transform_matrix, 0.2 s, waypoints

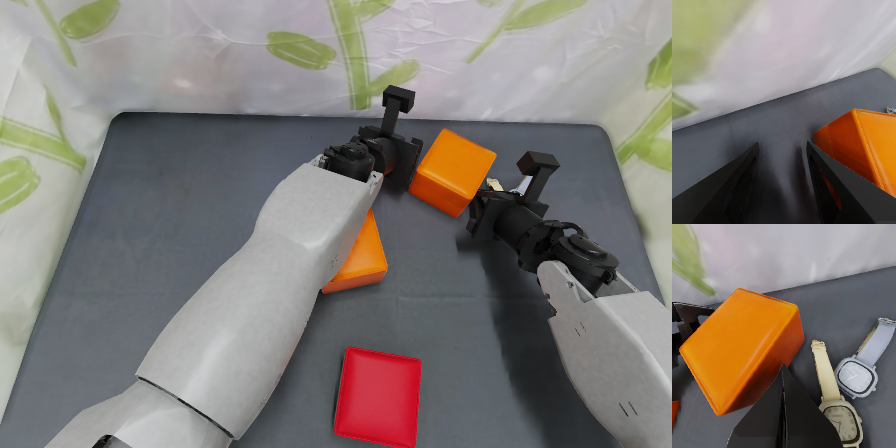R 648 -271 32, 79 17 -59, 0 -96 -27, 0. L 758 -156 26, 62 -53 -58, -53 -83 19, 55. Base. Camera 389 -19 552, 38 -2 -92, -4 -100 1
right matrix: 0.611 0.002 0.791 0.648 -0.213 -0.963 0.167 -0.271 0.762 -0.271 -0.588 0.032; gripper: 0.000
left matrix: 0.579 -0.533 0.617 0.758 -0.195 -0.825 -0.530 -0.156 0.792 0.186 -0.582 0.026; gripper: 0.055
base: 0.000 0.000 0.000

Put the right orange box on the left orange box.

right matrix: 0.607 -0.013 0.795 0.650 -0.208 -0.968 0.143 -0.266 0.767 -0.252 -0.590 0.033
left matrix: 0.575 -0.524 0.629 0.754 -0.199 -0.835 -0.514 -0.160 0.794 0.171 -0.584 0.031; gripper: 0.056
